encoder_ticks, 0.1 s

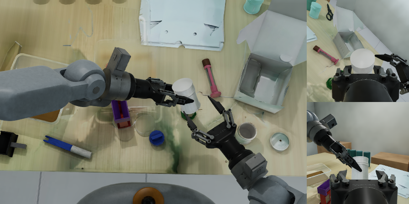R joints -53 11 -32 127 50 20 20, 426 -125 240, 81 57 -16, 57 -82 0, 77. L joints -38 -56 101 -99 -124 10 19, 460 -96 221, 8 -85 -53, -69 -43 58, 57. Camera 91 -19 1251, 32 1 -95, 3 -100 0
1444,2173,1688,3496,2615,2275,2278,77,1613,1410,3198,923,640,2161,2269,57

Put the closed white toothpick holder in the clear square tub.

1459,2168,1695,3485,2626,2236,2211,83,1602,1444,3219,922,687,2160,2293,16
